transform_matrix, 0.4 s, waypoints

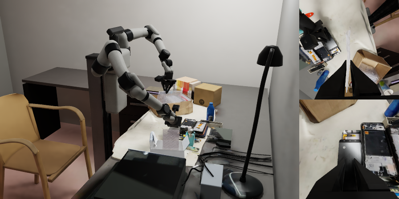R 400 9 40, -2 70 -71, 100 3 -1, 23. L 302 113 229, -8 -16 -98, -89 46 0, 10. Camera 832 -1654 846, -32 88 -34, 94 34 0
right matrix: -0.016 1.000 -0.024 0.400 0.712 0.028 0.701 0.009 0.702 -0.006 -0.712 0.040; gripper: 0.023
left matrix: -0.454 -0.887 -0.083 0.302 -0.872 0.462 -0.161 0.113 0.181 -0.001 -0.984 0.229; gripper: 0.010

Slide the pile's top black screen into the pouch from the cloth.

right matrix: -0.011 1.000 -0.024 0.397 0.715 0.025 0.699 -0.017 0.699 -0.009 -0.715 0.037; gripper: 0.024
left matrix: -0.454 -0.887 -0.084 0.302 -0.872 0.462 -0.161 0.113 0.182 0.000 -0.983 0.229; gripper: 0.000
